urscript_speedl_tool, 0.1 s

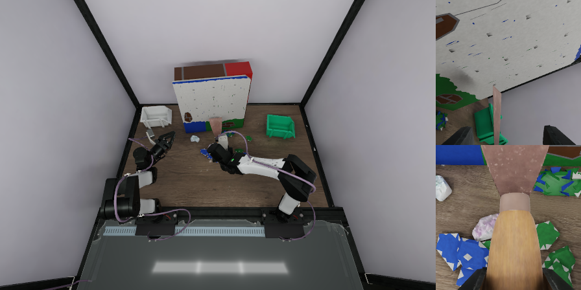R 3 823 483, -15 60 79, 98 3 17, 28. L -226 731 507, 60 -9 80, 24 -93 -28, 39. Camera 958, -1 85 52, 100 1 0

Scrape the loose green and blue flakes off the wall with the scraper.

speedl(in_tool([0.000, 0.140, -0.017, -0.11, -0.22, 0.03]), a=5) # right
rq_move(255) # right
speedl(in_tool([0.047, 0.015, -0.076, 0.00, 0.00, 0.00]), a=5) # left
rq_move(141) # left
